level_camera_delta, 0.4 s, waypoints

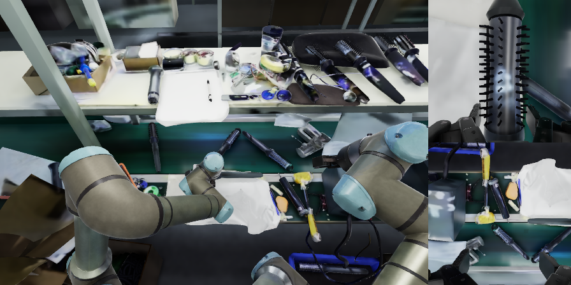R 355 570 407, 2 88 47, -100 1 3, 88. L -28 940 622, -4 91 42, 2 -42 91, 61. Camera 997, -2 74 67, 100 2 0

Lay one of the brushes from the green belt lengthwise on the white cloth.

L500507508500500500460
